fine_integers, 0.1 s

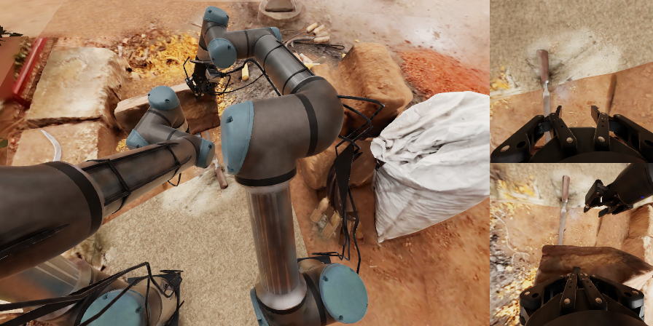R 723 95 193, -12 33 -94, -29 89 35, 1. L 508 146 105, 1 -3 -100, -21 98 -3, 66. Camera 77 -4 831, 45 -9 -89, -10 -99 5
72318,9462,19338,4719,-29915,-5400,73,50810,14587,10483,-3302,31166,-461,6635

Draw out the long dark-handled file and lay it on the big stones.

72319,9463,19339,4718,-29901,-5404,25,46918,5962,8377,-4138,31147,-157,6643
